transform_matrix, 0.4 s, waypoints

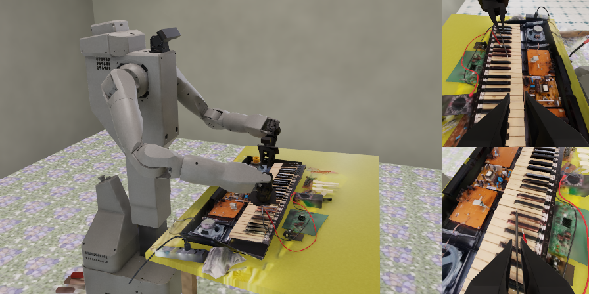R 639 -206 114, -16 63 -76, 97 24 0, 15. L 589 64 176, -4 -74 -67, -100 5 1, 26. Camera 941 -1719 927, -29 89 -34, 95 31 0
right matrix: -0.185 0.970 -0.159 0.639 0.734 0.244 0.634 -0.206 0.653 0.000 -0.757 0.114; gripper: 0.015
left matrix: -0.028 -0.999 -0.039 0.589 -0.666 0.048 -0.744 0.064 0.746 0.005 -0.666 0.176; gripper: 0.026

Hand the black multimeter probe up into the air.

right matrix: -0.195 0.968 -0.159 0.645 0.728 0.252 0.637 -0.227 0.657 0.008 -0.754 0.107; gripper: 0.020
left matrix: -0.018 -0.999 -0.037 0.590 -0.669 0.039 -0.742 0.063 0.743 0.011 -0.669 0.177
